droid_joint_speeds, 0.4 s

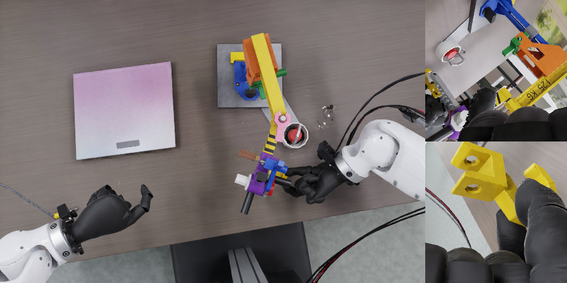R joints -34 -35 -9 -84 -151 36 -63, 316 -117 85, 40 59 -70, 86 -51 7, 7, tips 18 -133 189, 17 -155 186, -2 -123 118, 10 -123 107, 23 -120 99. L joints 42 0 -2 -108 78 -7 55, 339 227 228, 27 -45 -85, 39 -75 53, 47, tips -33 111 200, -28 169 199, -27 122 117, -12 121 111, 6 120 104. Camera 347 50 1167, 8 -1 -100, -16 -99 0

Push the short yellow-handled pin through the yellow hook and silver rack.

[-0.11, -0.33, -0.03, 0.26, -0.07, 0.04, 0.09, 1.00, 0.000, 0.000, 0.000, 0.000, 0.000, 0.000, 0.000, 0.000, 0.000, 0.000, 0.000, 0.000, 0.000, 0.000, 0.000, 0.10, 0.02, 0.11, 0.14, -0.27, 0.05, 0.02, 0.45, 0.000, 0.000, 0.000, 0.000, 0.000, 0.000, 0.000, 0.000, 0.000, 0.000, 0.000, 0.000, 0.000, 0.000, 0.000]
